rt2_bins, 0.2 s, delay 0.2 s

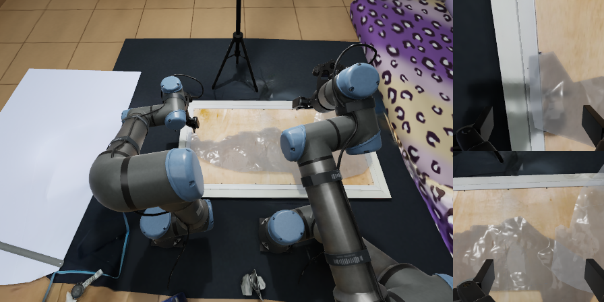R 369 -303 424, 47 0 -88, 0 -100 0, 88. L 450 199 125, -1 0 -100, -4 -100 0, 86. Camera -137 -40 1051, 46 3 -89, 4 -100 -1

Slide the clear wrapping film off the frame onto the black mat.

0 128 128 128 128 128 128 0 128 128 119 128 128 128 41
